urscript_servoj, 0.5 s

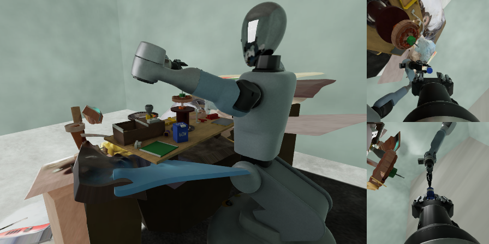R joints -124 -20 72 118 -23 -24 66, 465 -121 987, 45 63 63, -76 -11 64, 30. L joints 114 40 -97 -96 111 29 -40, 466 -54 998, 2 -99 -14, 65 -9 75, 55. Camera -327 901 1052, 63 -72 -29, -75 -66 -1
servoj([-2.1647, -0.3542, 1.2485, 2.0532, -0.4021, -0.4138, 1.1560]) # right
rq_move(181) # right
servoj([1.9929, 0.7039, -1.6923, -1.6718, 1.9416, 0.4981, -0.6985]) # left
rq_move(120) # left

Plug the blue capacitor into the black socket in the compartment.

rq_move(255) # right
servoj([2.0322, 0.7614, -1.7350, -1.6755, 1.9821, 0.4624, -0.6390]) # left
